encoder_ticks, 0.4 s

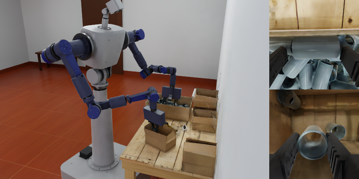R joints -54 97 53 -78 16 94 -37, 440 -14 113, 3 18 -98, 97 -22 -1, 27. L joints 62 64 -55 -104 -38 96 39, 360 387 113, 1 -14 -99, -98 -21 2, 59. Base. Head 17 63. Camera 1070 -1254 893, -51 79 -34, 84 54 0
1429,3155,2648,1158,2229,3116,1623,27,2753,2771,1423,865,1621,3138,2489,59,0,0,2048,2244,2765

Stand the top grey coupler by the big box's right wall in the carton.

1411,3155,2647,1223,2218,3040,1605,23,2758,2775,1428,878,1628,3123,2493,60,0,0,2048,2243,2764
